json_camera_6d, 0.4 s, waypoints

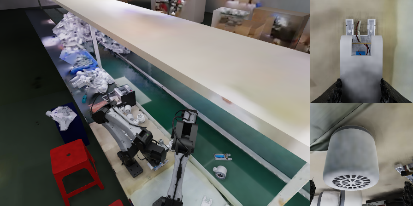R 113 250 1088, -46 71 53, -6 57 -82, 93. L 7 335 993, 28 59 76, 61 50 -61, 40. Camera 931, 0 -79 -61
{"right": {"position": [0.113, 0.250, 1.088], "rotation": [0.884, 0.413, 0.220, -0.065, 0.573, -0.817], "gripper": 0.093}, "left": {"position": [0.007, 0.335, 0.993], "rotation": [0.742, -0.635, 0.215, 0.608, 0.502, -0.614], "gripper": 0.040}}

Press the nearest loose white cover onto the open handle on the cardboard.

{"right": {"position": [0.117, 0.264, 1.106], "rotation": [0.884, 0.402, 0.238, -0.063, 0.606, -0.793], "gripper": 0.094}, "left": {"position": [0.019, 0.332, 1.009], "rotation": [0.715, -0.681, 0.158, 0.611, 0.499, -0.615], "gripper": 0.000}}
